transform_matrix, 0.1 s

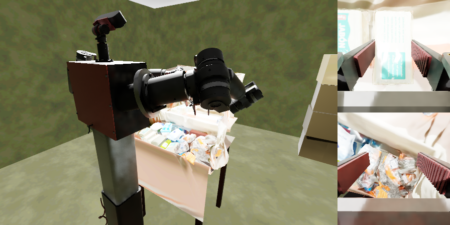R 492 -151 122, 28 1 -96, 40 -91 11, 79. L 689 61 75, 48 0 -88, -2 -100 -2, 56. Camera -430 -635 506, 72 60 -34, 64 -77 0
right matrix: 0.871 0.404 0.279 0.492 0.419 -0.908 0.007 -0.151 0.256 0.111 -0.960 0.122; gripper: 0.079
left matrix: 0.877 -0.022 0.480 0.689 -0.027 -1.000 0.003 0.061 0.480 -0.016 -0.877 0.075; gripper: 0.056

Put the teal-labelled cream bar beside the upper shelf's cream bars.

right gripper: 0.080
left matrix: 0.876 -0.027 0.481 0.692 -0.033 -0.999 0.004 0.060 0.480 -0.019 -0.877 0.068; gripper: 0.049
